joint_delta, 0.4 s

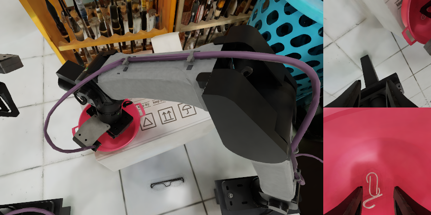R joints 59 128 96 -54 -8 -78, 207 75 30, -8 12 -99, 68 73 4, 33. L joints -1 83 71 -84 14 23, 215 267 174, -11 -23 -97, -38 -89 26, 27. Camera 25 -19 539, 42 -10 -90, -11 -99 6

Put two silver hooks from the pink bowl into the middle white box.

R502518499506490511499 L500500500500500500501
